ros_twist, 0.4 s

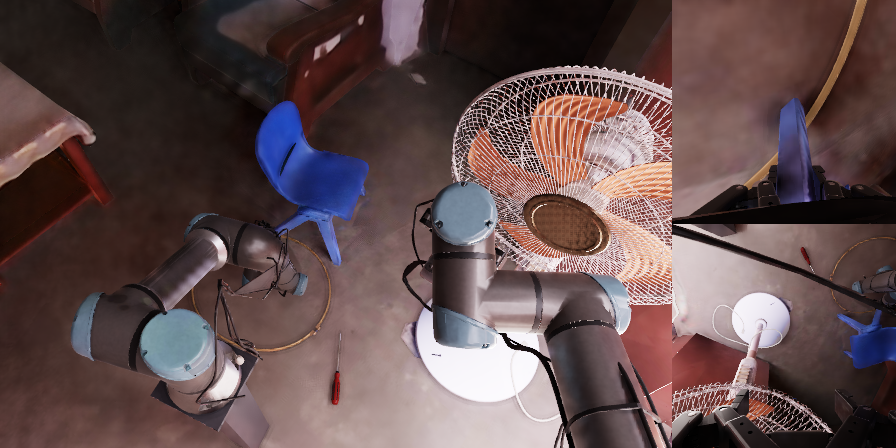R 346 -81 935, 45 -6 -89, 20 98 4, 88. L 665 574 62, 61 21 -77, 37 78 51, 38. Camera -142 -61 1676, 49 23 -84, 42 -91 0

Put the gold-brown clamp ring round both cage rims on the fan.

right_twist: {linear: {x: -0.003, y: 0.115, z: -0.249}, angular: {x: 0.04, y: 0.26, z: -0.01}}
right_gripper: {position: 0.088}
left_twist: {linear: {x: 0.000, y: 0.000, z: 0.000}, angular: {x: 0.00, y: 0.00, z: 0.00}}
left_gripper: {position: 0.025}
